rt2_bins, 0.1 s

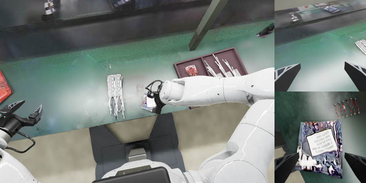R 307 -161 52, 9 19 -98, 90 -43 0, 87. L 359 412 235, 74 -30 -60, -39 -92 -1, 90. Camera 145 -25 958, 25 -4 -97, -18 -98 0

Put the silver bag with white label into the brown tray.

0 128 130 126 128 128 128 5 128 128 128 128 128 128 0
